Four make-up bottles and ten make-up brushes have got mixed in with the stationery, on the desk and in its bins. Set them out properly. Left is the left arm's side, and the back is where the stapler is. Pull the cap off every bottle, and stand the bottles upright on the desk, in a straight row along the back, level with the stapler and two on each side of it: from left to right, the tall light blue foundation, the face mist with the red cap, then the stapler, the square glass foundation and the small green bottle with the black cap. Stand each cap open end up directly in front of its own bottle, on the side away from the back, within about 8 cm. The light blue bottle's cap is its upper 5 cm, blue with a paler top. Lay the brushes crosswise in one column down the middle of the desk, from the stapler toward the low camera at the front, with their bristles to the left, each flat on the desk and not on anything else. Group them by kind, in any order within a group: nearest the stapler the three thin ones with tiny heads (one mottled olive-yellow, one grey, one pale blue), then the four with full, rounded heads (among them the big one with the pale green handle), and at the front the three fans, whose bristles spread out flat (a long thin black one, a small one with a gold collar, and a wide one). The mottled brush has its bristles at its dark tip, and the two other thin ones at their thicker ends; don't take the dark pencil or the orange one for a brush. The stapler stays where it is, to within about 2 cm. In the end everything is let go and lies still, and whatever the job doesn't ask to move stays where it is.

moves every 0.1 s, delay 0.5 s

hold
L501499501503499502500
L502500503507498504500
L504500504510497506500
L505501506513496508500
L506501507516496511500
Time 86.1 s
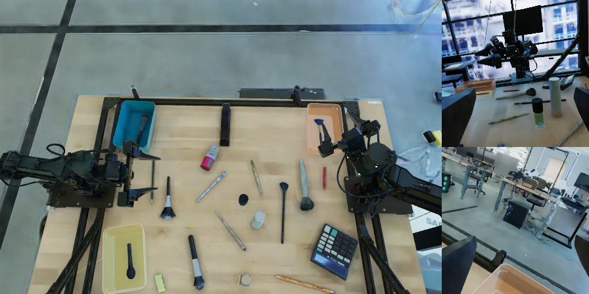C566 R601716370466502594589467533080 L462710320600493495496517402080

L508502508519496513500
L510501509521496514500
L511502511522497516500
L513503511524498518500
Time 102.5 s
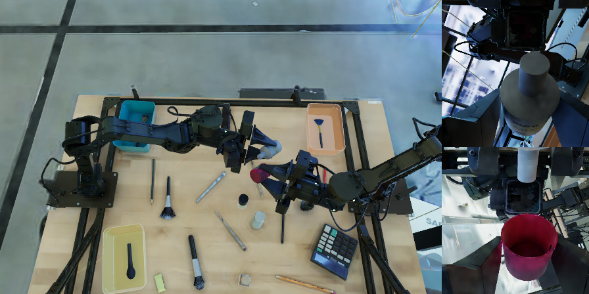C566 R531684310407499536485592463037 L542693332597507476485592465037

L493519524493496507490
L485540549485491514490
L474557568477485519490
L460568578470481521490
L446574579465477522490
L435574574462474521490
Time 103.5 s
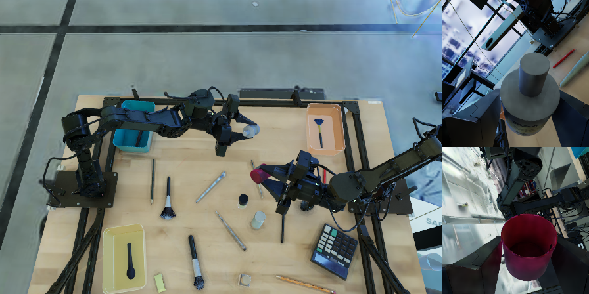C566 R531684310407499536485592463037 L528717361595529493474567431037

L469522510484488504490
L488509503493495501490
L498501500
hold
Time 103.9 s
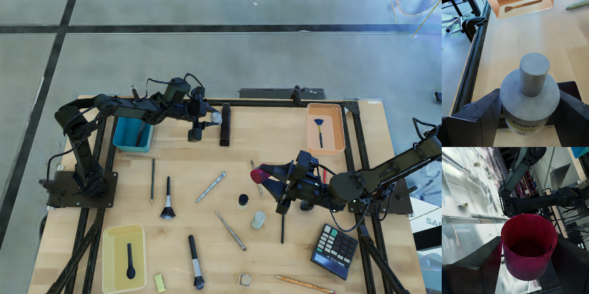C566 R531684310407499536485592463037 L500743384585552506496519402037

hold
hold
hold
hold
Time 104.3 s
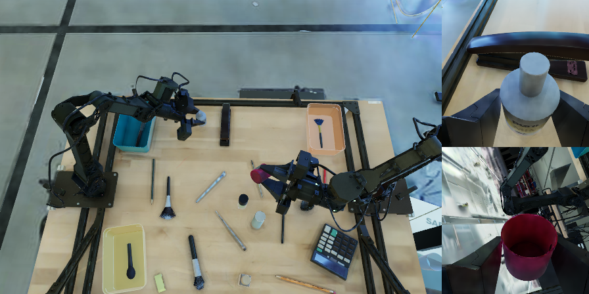C566 R531684310407499536485592463037 L489750387581558508510500401037

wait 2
L501508500
L501517500
L500522500
L499522501
L499516501
L499511500
L500505500500500501514
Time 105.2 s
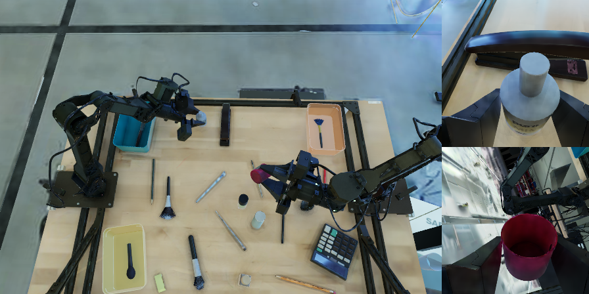C566 R531684310407499536485592463037 L489752387581558508510500400037

L500503500500500501514
L500501500500500500512
hold
hold
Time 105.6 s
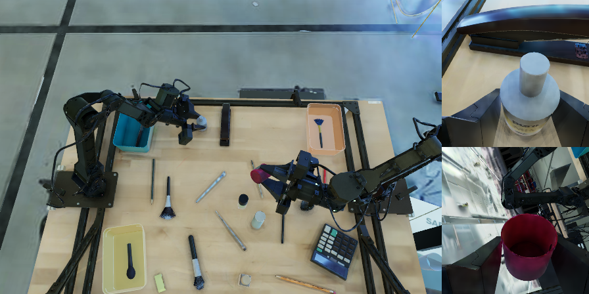C566 R531684310407499536485592463037 L489759387581558508510500400037

hold
hold
L491494498
L482488497
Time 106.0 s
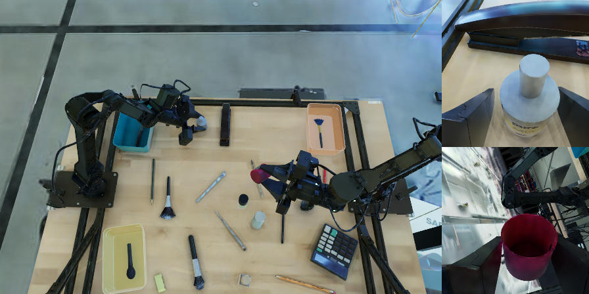C566 R531684310407499536485592463037 L489760387581558508510500400049

L481485498500500500515
L486485498500500500515
L489484498501500500509
L489484498
L489469499
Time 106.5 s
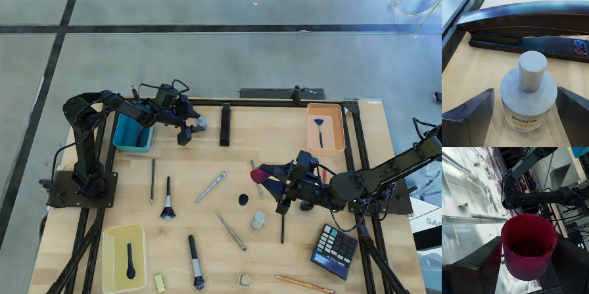C566 R531684310407499536485592463037 L487759387581558508510500401049

L490455499
L496467500
L499489500
hold
